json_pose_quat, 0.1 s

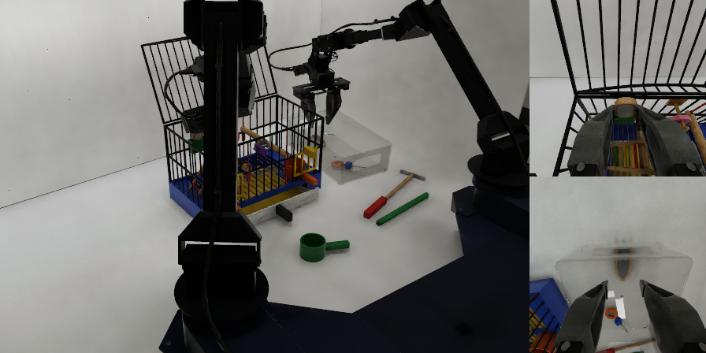R 542 -312 71, -2 -2 -100, -12 -99 2, 44. L 498 66 174, 85 3 -53, 5 -100 3, 29. Camera -485 553 668, 72 -48 -50, -56 -83 0
{"right": {"position": [0.542, -0.312, 0.071], "rotation": [0.009, 0.998, -0.061, -0.010], "gripper": 0.044}, "left": {"position": [0.498, 0.066, 0.174], "rotation": [0.000, 0.874, 0.026, 0.486], "gripper": 0.029}}

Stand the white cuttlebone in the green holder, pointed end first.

{"right": {"rotation": [0.009, 0.998, -0.061, -0.011], "gripper": 0.045}, "left": {"position": [0.498, 0.067, 0.174], "rotation": [-0.001, 0.874, 0.026, 0.486], "gripper": 0.000}}
